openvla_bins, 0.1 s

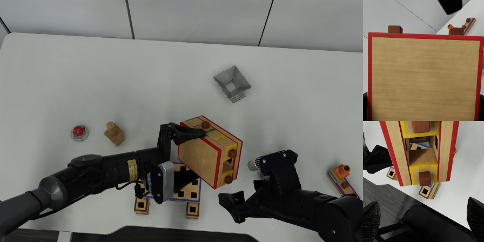R 117 139 699, -52 0 85, 84 -17 51, 84. L 32 70 747, 93 -14 35, -6 87 49, 95. Camera 943, 0 -40 -92

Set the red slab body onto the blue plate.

128 128 128 128 128 128 214 129 131 127 129 130 130 139
